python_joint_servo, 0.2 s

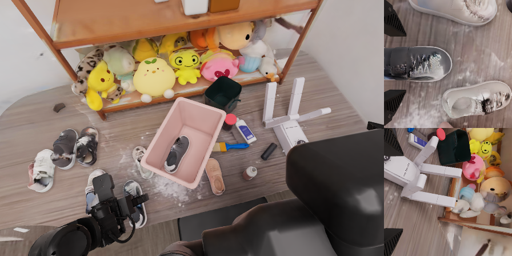R joints 26 -21 -75 -153 0 74 96, 266 -446 272, 74 34 -59, 39 -92 -3, 108. L joints -95 133 -113 -141 112 54 41, 176 415 48, 21 4 -98, 19 -98 0, 86. Camera 70 200 781, 46 -9 -88, -19 -98 0
right.servo_j([0.446, -0.359, -1.303, -2.666, 0.002, 1.289, 1.677])
right.gripper.move(0.108)
left.servo_j([-1.662, 2.322, -1.972, -2.469, 1.954, 0.947, 0.710])
left.gripper.move(0.086)

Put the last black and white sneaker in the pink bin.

left.servo_j([-1.665, 2.315, -2.004, -2.464, 1.925, 0.930, 0.702])
left.gripper.move(0.047)
